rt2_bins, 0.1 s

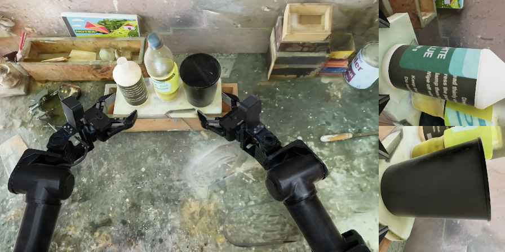R 542 -27 129, 73 65 -23, 64 -76 -10, 85. L 542 213 131, 73 -65 -24, -64 -76 10, 84. Camera 149 -1 891, 39 4 -92, 1 -100 -4

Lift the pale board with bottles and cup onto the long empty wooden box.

0 128 127 126 128 128 127 59 128 130 127 129 129 129 58
